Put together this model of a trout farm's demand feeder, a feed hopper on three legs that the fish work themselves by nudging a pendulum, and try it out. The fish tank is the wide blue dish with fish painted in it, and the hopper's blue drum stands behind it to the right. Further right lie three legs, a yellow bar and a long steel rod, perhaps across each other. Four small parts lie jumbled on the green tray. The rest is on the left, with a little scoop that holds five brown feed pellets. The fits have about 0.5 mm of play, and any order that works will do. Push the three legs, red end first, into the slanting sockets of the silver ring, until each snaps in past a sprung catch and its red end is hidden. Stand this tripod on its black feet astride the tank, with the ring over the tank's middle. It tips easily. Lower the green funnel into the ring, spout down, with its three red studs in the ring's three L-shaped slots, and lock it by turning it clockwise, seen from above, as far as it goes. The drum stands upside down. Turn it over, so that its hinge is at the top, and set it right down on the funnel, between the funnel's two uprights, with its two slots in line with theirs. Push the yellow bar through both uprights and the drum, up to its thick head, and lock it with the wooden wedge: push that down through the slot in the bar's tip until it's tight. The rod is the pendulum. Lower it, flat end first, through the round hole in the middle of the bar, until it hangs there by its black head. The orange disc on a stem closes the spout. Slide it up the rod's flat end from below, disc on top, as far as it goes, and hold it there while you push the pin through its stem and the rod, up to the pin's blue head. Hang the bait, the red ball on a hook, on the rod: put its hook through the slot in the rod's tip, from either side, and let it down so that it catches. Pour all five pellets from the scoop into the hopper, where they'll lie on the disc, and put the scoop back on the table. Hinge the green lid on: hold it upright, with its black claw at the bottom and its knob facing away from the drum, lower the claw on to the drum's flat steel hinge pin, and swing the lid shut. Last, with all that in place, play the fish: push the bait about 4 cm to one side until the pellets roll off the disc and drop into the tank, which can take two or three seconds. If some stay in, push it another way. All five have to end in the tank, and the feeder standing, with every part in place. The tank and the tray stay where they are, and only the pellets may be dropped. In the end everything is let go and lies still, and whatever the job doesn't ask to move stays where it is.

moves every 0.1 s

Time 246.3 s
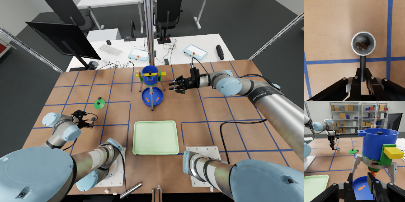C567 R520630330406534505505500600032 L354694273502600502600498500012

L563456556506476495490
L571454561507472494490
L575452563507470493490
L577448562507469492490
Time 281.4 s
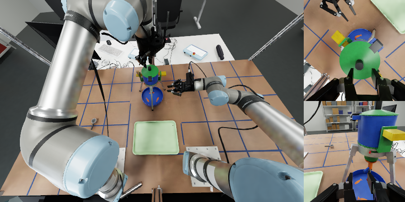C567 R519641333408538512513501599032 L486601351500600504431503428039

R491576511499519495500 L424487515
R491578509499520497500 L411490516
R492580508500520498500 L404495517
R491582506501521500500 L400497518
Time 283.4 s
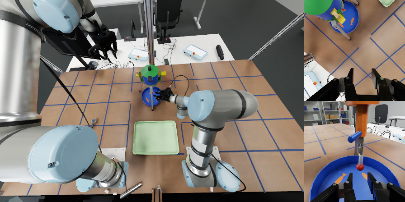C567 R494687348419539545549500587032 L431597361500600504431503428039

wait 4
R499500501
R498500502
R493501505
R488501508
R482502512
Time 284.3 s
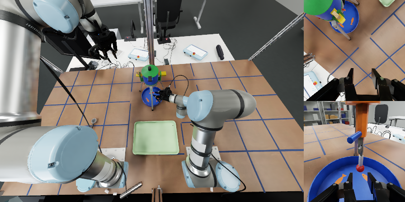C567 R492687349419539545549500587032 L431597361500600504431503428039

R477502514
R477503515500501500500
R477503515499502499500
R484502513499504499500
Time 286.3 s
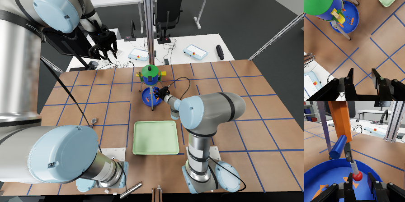C567 R496688359444544570578500563032 L431597361500600504431503428039

R502498500
R501498500
hold
hold
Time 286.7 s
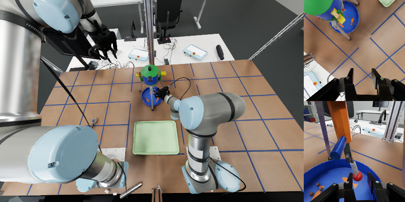C567 R496688359445544571579500561032 L431597361500600504431503428039

hold
hold
hold
hold
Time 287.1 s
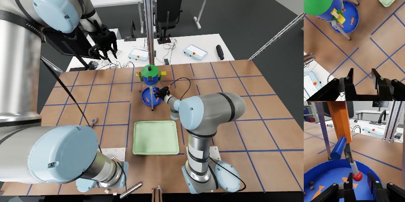C567 R496688359445544571579500561032 L431597361500600504431503428039

hold
hold
hold
hold
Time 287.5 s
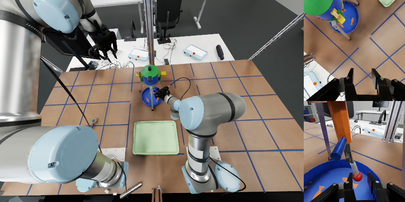C567 R496688359445544571579500561032 L431597361500600504431503428039

hold
hold
hold
hold
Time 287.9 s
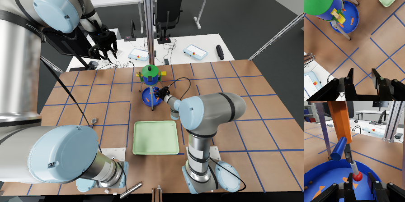C567 R496688359445544571579500561032 L431597361500600504431503428039

hold
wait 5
R499500500500499500500
R498500499
R495500498500496500500
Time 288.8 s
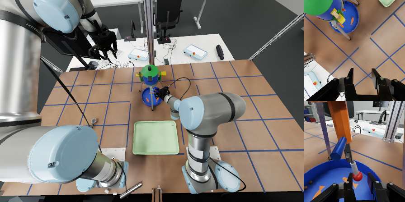C567 R496688359445544571579500562032 L431597361500600504431503428039

R492500497501493500500
R489501496501490501500
R487501495501488501500
R486502494501488501500
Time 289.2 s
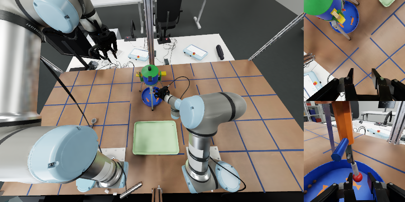C567 R494687358440543567574500567032 L431597361500600504431503428039

R486502494501488501500
R486502494501488501500
R487502494501488501500
R487502494501489501500
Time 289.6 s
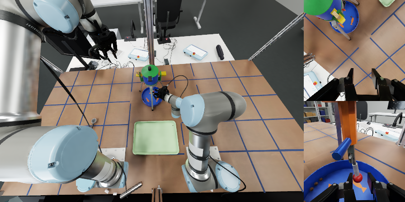C567 R490688357433542561567500574032 L431597361500600504431503428039

R488502495501489501500
R489502495501490501500
R490502496500491501500
R491502496500492501500
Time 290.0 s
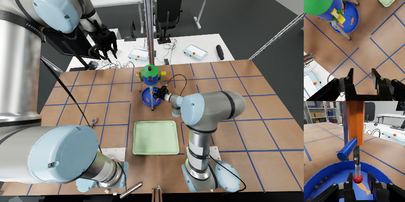C567 R488688356427541555561500580032 L431597361500600504431503428039

R492502496500493501500
R493502497500494501500
R494502497500494501500
R494502497500495501500
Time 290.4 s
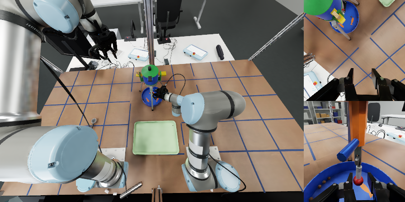C567 R486688355424540551556500583032 L431597361500600504431503428039

R494502497500495501500
R494502497500495501500
R494502497500495501500
R496502496500495501500
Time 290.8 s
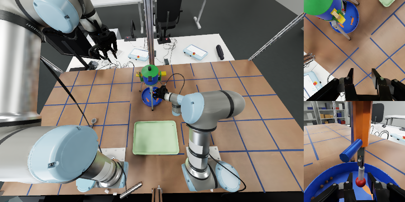C567 R485688355422539548553500585032 L431597361500600504431503428039

R498502495500495500500
R504501493500496500500
R509501491500497500500
R518499487
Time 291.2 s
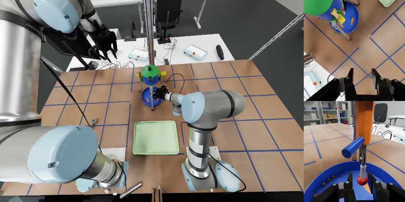C567 R485688353420539546550500587032 L431597361500600504431503428039

R525497484
R536495478
R545494473
R556492467
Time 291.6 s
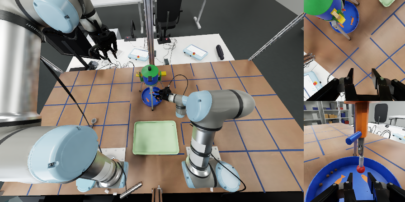C567 R493687349420539545549500587032 L431597361500600504431503428039

R564491462
R568484460
R569477459
R565466461
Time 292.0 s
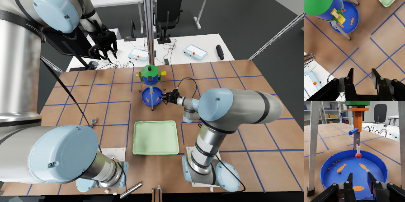C567 R507685341420539545549500587032 L431597361500600504431503428039

R561456463
R551454468
R543455473
R531465480
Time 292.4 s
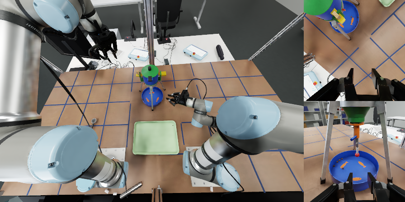C567 R523673333420539545549500587032 L431597361500600504431503428039

R521475485
R512485491
R506492494
R503496497
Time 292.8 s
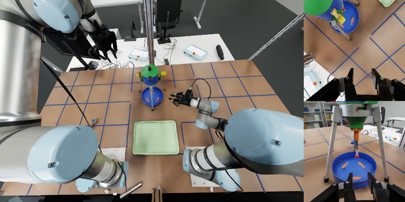C567 R527669331420539545549500587032 L431597361500600504431503428039

R501498498
hold
hold
hold
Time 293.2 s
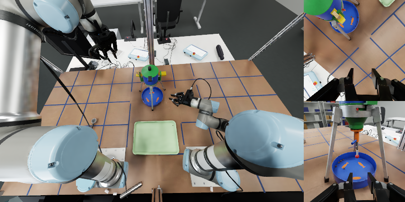C567 R527668330420539545549500587032 L431597361500600504431503428039

hold
hold
hold
hold
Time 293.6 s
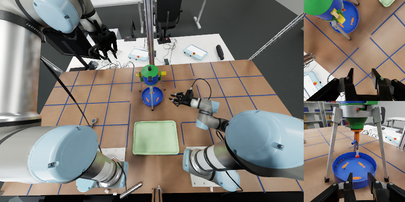C567 R527668330420539545549500587032 L431597361500600504431503428039

hold
hold
hold
hold
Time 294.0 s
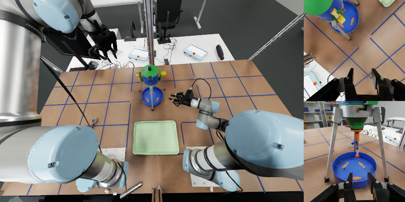C567 R527668330420539545549500587032 L431597361500600504431503428039

hold
hold
hold
hold
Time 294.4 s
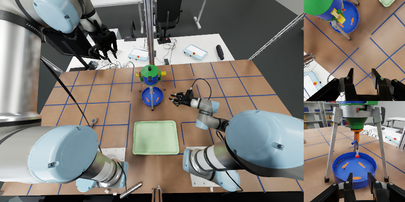C567 R527668330420539545549500587032 L431597361500600504431503428039

done
